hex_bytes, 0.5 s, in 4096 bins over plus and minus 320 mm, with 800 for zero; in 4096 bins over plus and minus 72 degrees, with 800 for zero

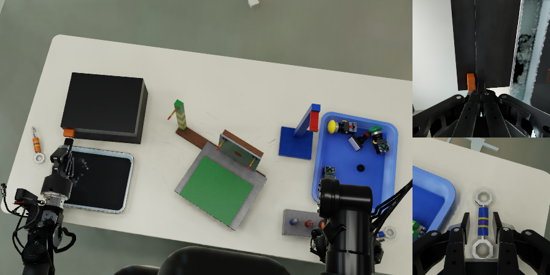R 464 1110 84, 67 73 15, 22 1 -98, 33. L -393 1086 338, 8 16 98, -1 99 -16, 0. Camera 1154, 0 95 31, 100 0 0

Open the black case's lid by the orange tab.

8008008008008008009CB8026778388367FB801FFF
